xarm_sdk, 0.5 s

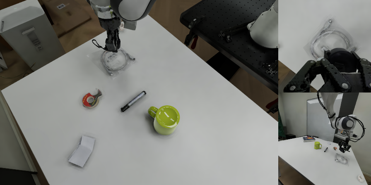R 543 -370 115, -4 1 -100, 73 69 -2, 52. Camera 811 75 691, -30 -34 -89, -75 66 0
arm.set_servo_cartesian([543.4, -369.8, 115.3, -179.1, -2.0, 133.3])
arm.set_gripper_position(506)

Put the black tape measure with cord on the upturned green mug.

arm.set_servo_cartesian([552.5, -300.3, 126.1, -179.4, -0.8, 133.2])
arm.set_gripper_position(126)
